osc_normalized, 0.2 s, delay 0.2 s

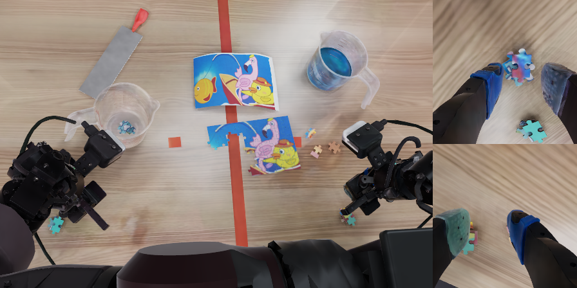R 197 -187 46, 19 11 -98, 55 -84 1, 26. L 202 263 18, 14 -16 -98, -75 -66 0, 26. Camera 2 199 853, 31 -18 -93, -6 -98 17

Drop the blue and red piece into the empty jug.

[-0.032, -0.003, -0.001, 0.002, 0.005, -0.029, 0.43, 0.000, 0.000, 0.000, 0.000, 0.000, 0.000, 0.44]
